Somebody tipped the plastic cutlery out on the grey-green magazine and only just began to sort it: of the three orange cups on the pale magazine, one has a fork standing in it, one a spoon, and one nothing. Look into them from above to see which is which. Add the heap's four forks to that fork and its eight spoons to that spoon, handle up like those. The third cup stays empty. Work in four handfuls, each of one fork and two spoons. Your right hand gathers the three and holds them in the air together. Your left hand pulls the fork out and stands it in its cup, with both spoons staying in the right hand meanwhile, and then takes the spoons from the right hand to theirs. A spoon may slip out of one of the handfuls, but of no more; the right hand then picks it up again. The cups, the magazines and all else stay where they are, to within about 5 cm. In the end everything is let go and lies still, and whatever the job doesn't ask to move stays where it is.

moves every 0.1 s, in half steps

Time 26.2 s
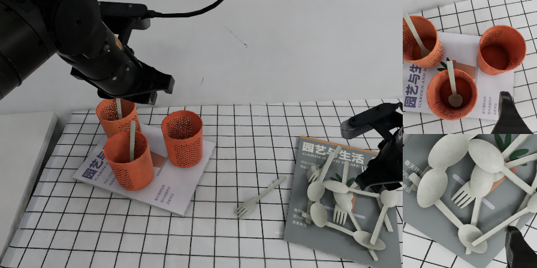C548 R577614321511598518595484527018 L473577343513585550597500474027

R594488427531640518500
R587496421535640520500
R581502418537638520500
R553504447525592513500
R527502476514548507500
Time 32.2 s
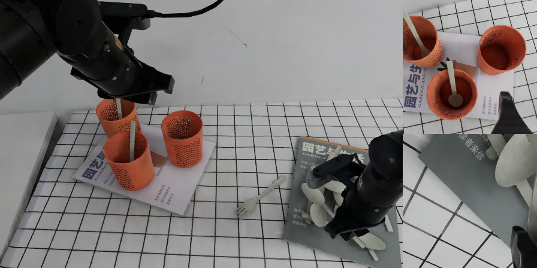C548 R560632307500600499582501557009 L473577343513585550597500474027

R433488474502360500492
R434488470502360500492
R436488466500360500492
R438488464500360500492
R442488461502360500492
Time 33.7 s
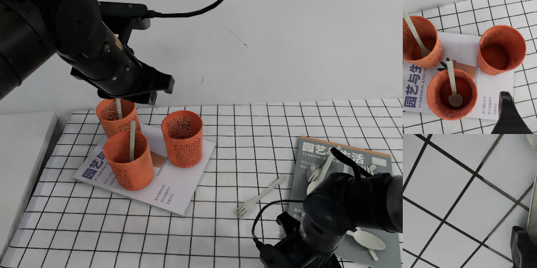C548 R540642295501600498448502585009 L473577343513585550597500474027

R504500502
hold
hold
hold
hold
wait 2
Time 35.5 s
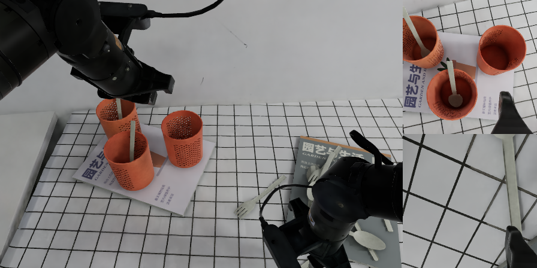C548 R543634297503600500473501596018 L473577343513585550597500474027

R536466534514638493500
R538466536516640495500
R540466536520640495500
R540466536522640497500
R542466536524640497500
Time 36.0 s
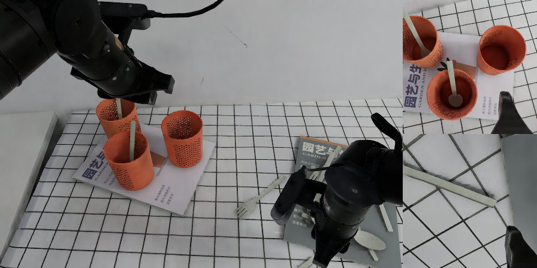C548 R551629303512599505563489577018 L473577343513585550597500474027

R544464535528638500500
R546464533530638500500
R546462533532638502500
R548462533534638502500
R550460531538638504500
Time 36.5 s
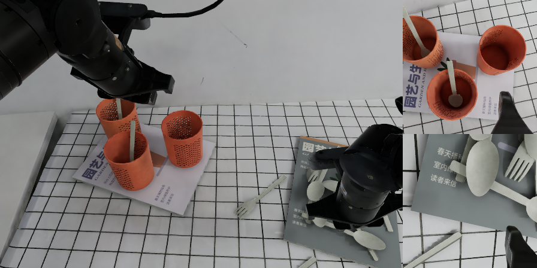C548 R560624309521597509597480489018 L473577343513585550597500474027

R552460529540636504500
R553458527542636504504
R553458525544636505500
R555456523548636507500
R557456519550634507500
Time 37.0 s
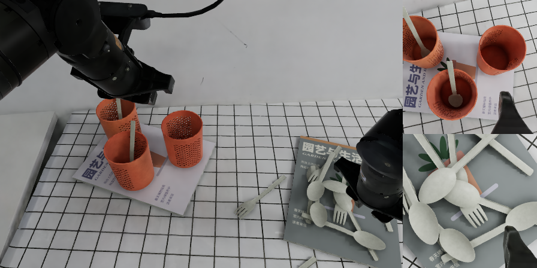C548 R570618313530595513547498412020 L473577343513585550597500474027

R539466514534590504500
R522476507520548501500
R510482505508518500500
R506484504504508500500
R506486502504506500500
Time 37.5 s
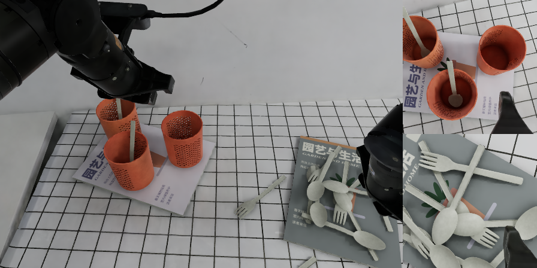C548 R574616315533593514520508402021 L473577343513585550597500474027

R504486502
R504490502
R504494502
R502496502
hold
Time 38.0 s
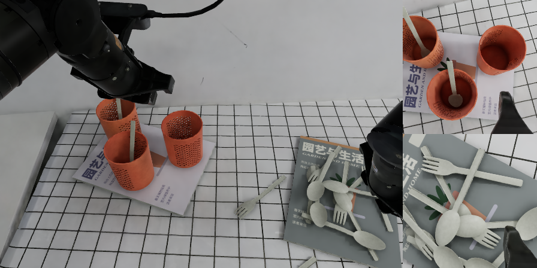C548 R574615315533593515518509402021 L473577343513585550597500474027

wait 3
R526528532495522524500
R550558563491544548500
R563582588488556563500
R560590602490558572500
R534574572495538550500
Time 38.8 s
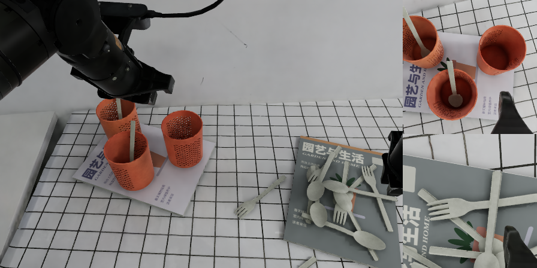C548 R587627327504600500481501402021 L473577343513585550597500474027

R510558539500518528500
R491542516503504510500
R491534510
R492530504
R492526500
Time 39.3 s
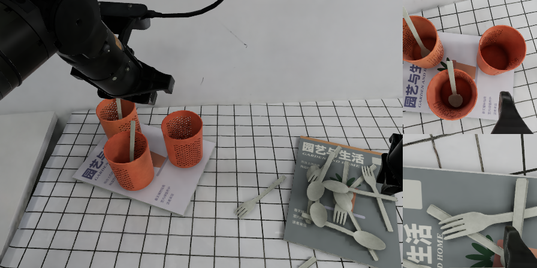C548 R588632331497600501476500403021 L473577343513585550597500474027

R492520498
R492516498
R492514498
R492514498
R492512498
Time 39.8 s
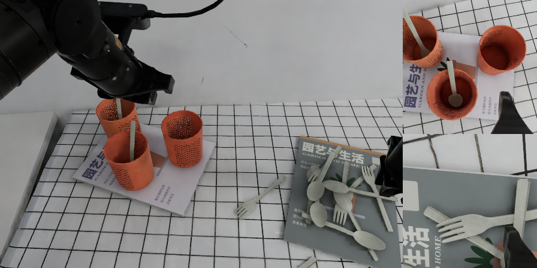C548 R588634331497600501476500403021 L473577343513585550597500474027

R494508498
R498504500
hold
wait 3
R500506502500498502500
R500512504500496502500
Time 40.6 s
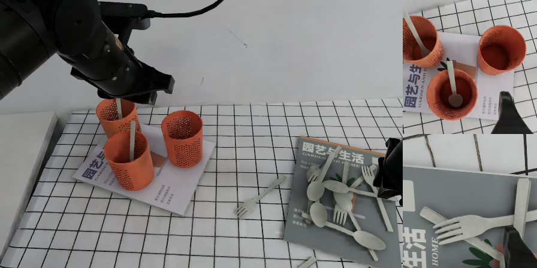C548 R587635331496600500477499403021 L473577343513585550597500474027

R498516504
R500518502
R502520500
R502522500
R500516500
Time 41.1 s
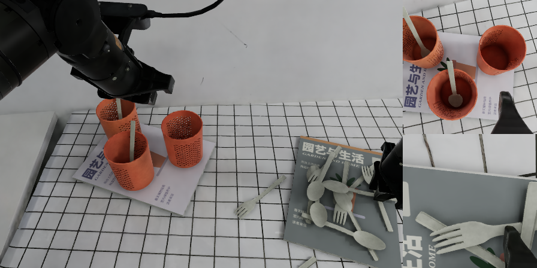C548 R587639331495600500478499402021 L473577343513585550597500474027

R500512500
R500508500
R500508498
R502508498500500500480
R502508500500500500480
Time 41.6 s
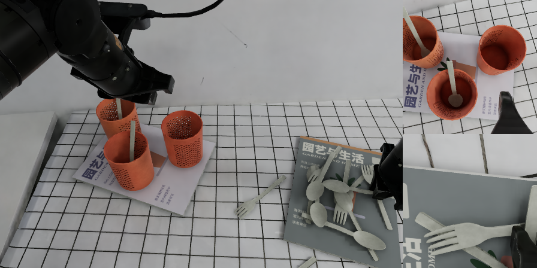C548 R587640331495600501478500402009 L473577343513585550597500474027

R500508498500500500492
R500508500500500500492
R502508498500500500492
R498470498
R496432498500498498492
R474412495505452484492
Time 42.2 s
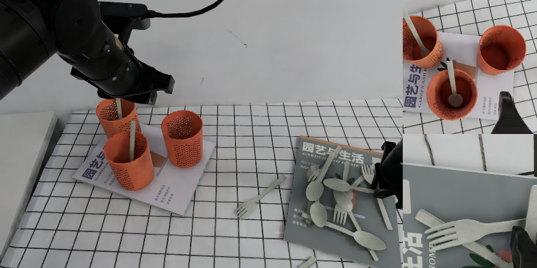C548 R586636331496600501481500402009 L472577343513585550597500474027

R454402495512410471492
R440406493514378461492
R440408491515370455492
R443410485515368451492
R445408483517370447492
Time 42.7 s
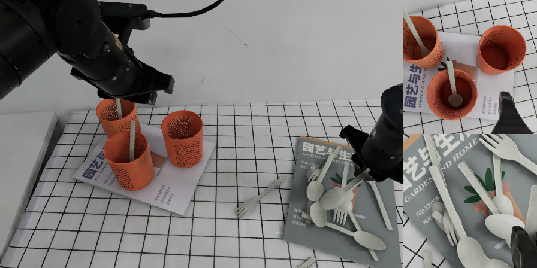C548 R572619331514597518562506422006 L472577343513585550597500474027

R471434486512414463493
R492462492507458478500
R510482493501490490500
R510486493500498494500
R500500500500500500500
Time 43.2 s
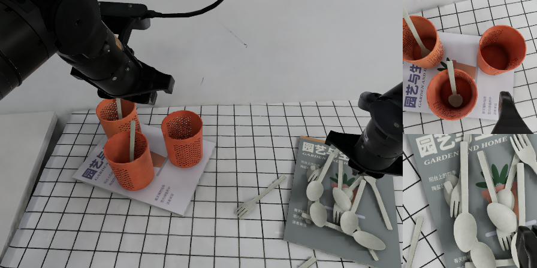C548 R568614330518595526582500443000 L472577343513585550597500474027

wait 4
R532496466500498498514
R564494432500496498511
R581498406500494496517
R582500399502492498510
R552500435504494500506
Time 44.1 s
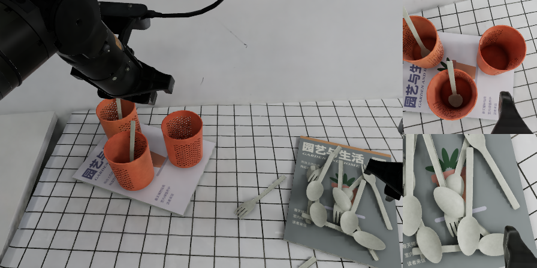C548 R580614315520595525584497445021 L472577343513585550597500474027

R522498471
R502494498
R500494506
R500494506
R500494504
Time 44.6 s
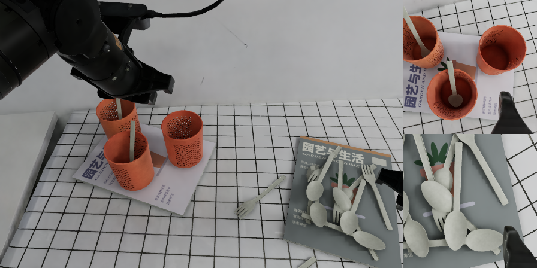C548 R583614311519595526585498447021 L472577343513585550597500474027

R500496502
hold
hold
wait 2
R491530544481502511500
R485562589463504524500
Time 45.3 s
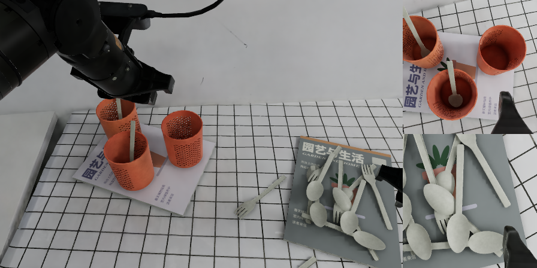C548 R583616315516596522584498445021 L472577343513585550597500474027

R477580623452504535500
R472592631448502539500
R481570583464500528500
R488554533479500515500
R494536502490500505500
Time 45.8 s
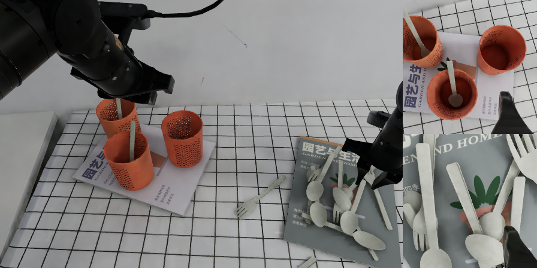C548 R579632333497600497583500444021 L472577343513585550597500474027

R496526500
R498518500
R500516500
R498512498
R498510496
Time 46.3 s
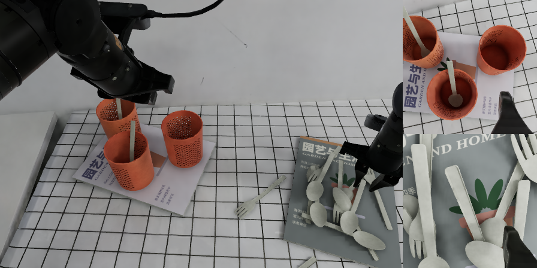C548 R579634334497600496583500444021 L472577343513585550597500474027

R498508496
R498508496
R498508496
R498506496
R500504498
hold
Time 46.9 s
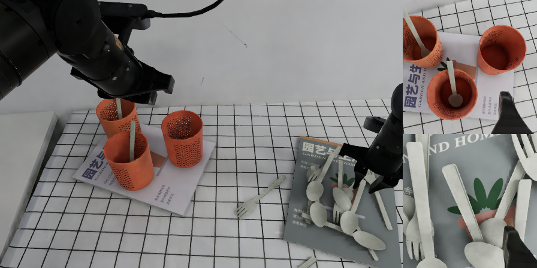C548 R579635333497600495583500444021 L472577343513585550597500474027

hold
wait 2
R500506500500500500495
R500512498498500500495
R500516500
R500518500
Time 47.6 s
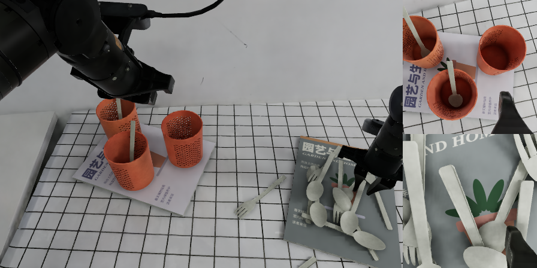C548 R579637333497600494583499444018 L472577343513585550597500474027

R500520500
R500522500
R500518500
R500514502
R500510502
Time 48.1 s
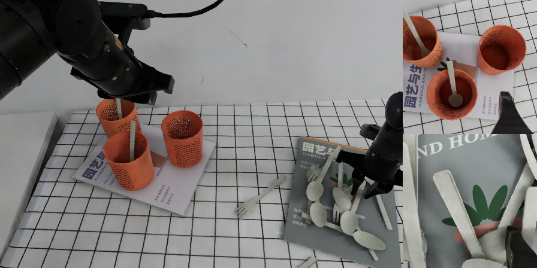C548 R579641333497600494583499444018 L472577343513585550597500474027

R500510502
R502508500
R504508498
R504508498500500500483
R504508498500500500483
R504508498500500500493
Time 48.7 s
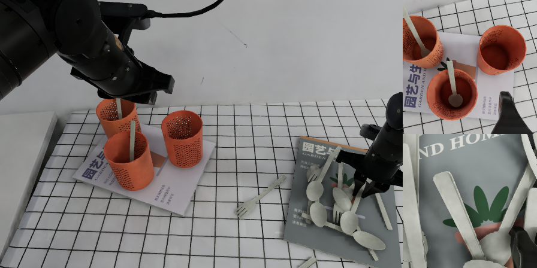C548 R579641333496600494583500444009 L472577343513585550597500474027

R502508498500500500493
R502506498500500500493
R502470498
R502434498
R485398489513500483493
R467372486528498468493
R447362481548500461493
R441364473560502461493
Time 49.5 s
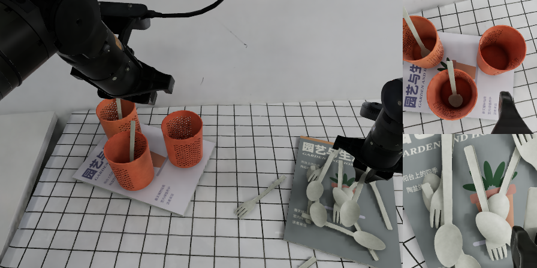C548 R573621331512599512584497446009 L472577343513585550597500474027

R463408480543504476493
R486448493525504489493
R502478500510502497493
R502486500
R502486502
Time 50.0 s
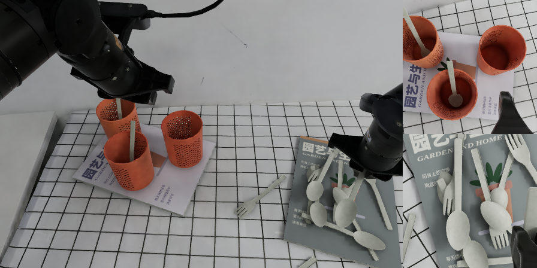C548 R570614329519595524583498444009 L472577343513585550597500474027

R500486504
R500488502
R500492502
R500494502
hold
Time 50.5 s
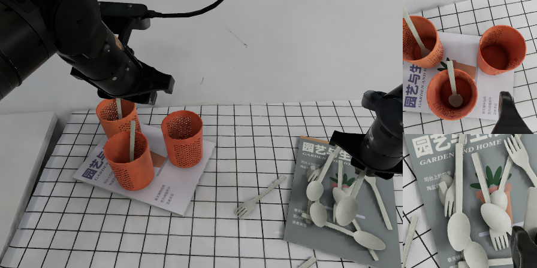C548 R570613329520594526583498444009 L472577343513585550597500474027

hold
R493528546485500511493
R489558590469500524493
R485582619456498534493
R481596623450498539493
R486580575462498528493
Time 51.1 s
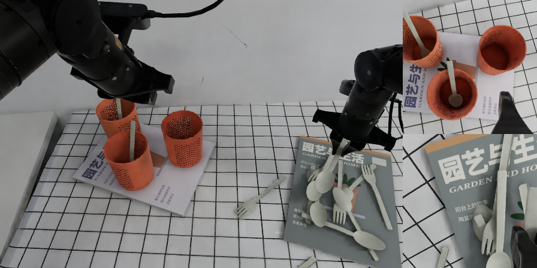C548 R568625350503600506582501443009 L472577343513585550597500474027

R490562527475498515493
R494542498488498505493
R496530496494498504493
R496522498
R496520496
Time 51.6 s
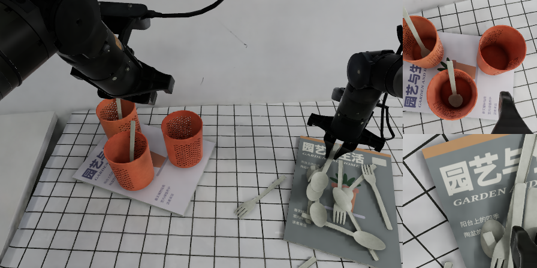C548 R567631352500600499583500444009 L472577343513585550597500474027

R496518496
R496516496
R496514496
R496514494
R498512496
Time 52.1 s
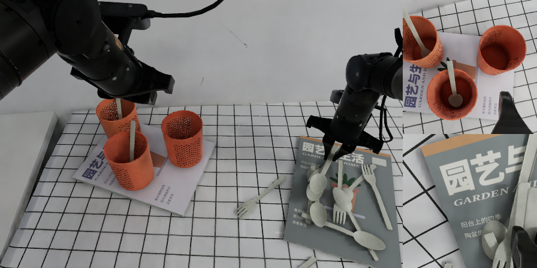C548 R567633351499600498583500444009 L472577343513585550597500474027

R500508498
hold
hold
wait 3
R500504500496502502493
R500508500490502505493
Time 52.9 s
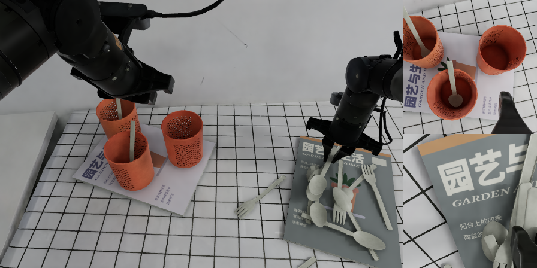C548 R567634351498600497583500444009 L472577343513585550597500474027

R500510500492500504493
R500506500
R498502500
R498502502
R500500502
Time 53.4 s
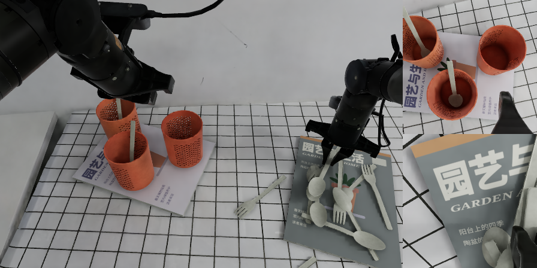C548 R567637351497600494583500444009 L472577343513585550597500474027

hold
R500508502500500500514
R500522502500500500509
R500520502500500500505
R500512500
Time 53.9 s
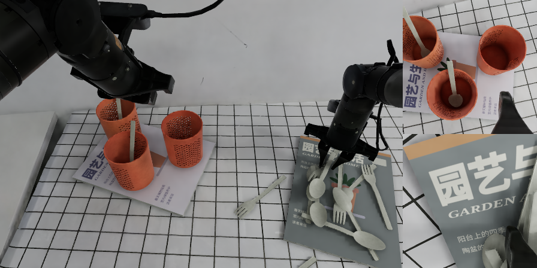C548 R567639351497600493583499444018 L472577343513585550597500474027

R500502500500500500483
R500500500500500500483
R500500500500500500492
R500498500500500500492
R500498500500500500492
R500466500504500500492
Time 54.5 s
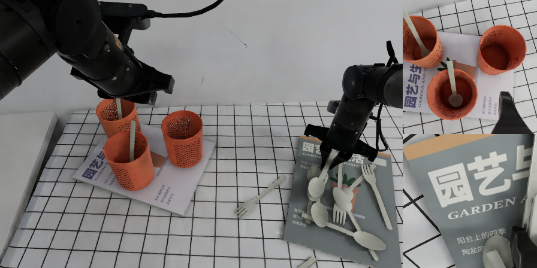C548 R567639351497600494583499444009 L472577343513585550597500474027

R500432498508500500492
R514404473521508485492
R525390445530516468492
R536392424542522458492
R541398422553520455492
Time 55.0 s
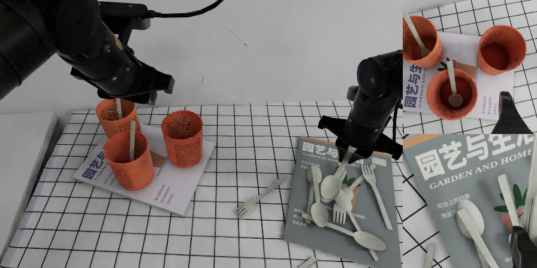C548 R570623343509599507579497439009 L472577343513585550597500474027

R531432454542514470492
R517462485525508485492
R508484502510502495492
R502490504
R500492502
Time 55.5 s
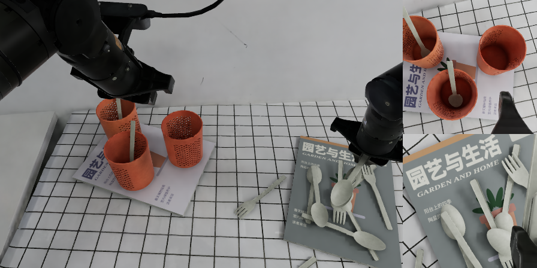C548 R574615337523595522575497434009 L472577343513585550597500474027

R500492502
R502492502
R500496502
hold
hold
